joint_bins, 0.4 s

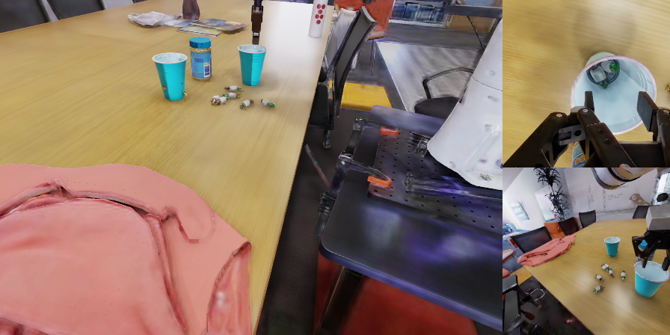R joints -21 37 -10 -97 8 134 -59, 591 -332 147, 0 0 -100, -40 92 0, 47. Camera 189 584 378, 31 -74 -60, -90 -43 5

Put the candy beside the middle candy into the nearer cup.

128 127 128 126 128 128 128 134
